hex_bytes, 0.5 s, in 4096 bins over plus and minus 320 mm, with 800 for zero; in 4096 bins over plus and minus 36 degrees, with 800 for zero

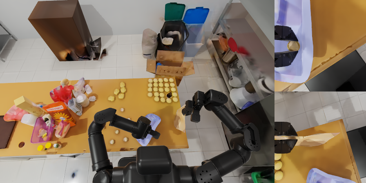R 353 989 353, 0 100 0, -97 0 24, 9. L 42 1193 230, 0 100 0, -53 0 -85, 26. Camera 1228, -1 87 49, 100 2 0

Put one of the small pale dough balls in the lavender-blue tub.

800800800800800800FFF8027FD8287FD7FC811A7C
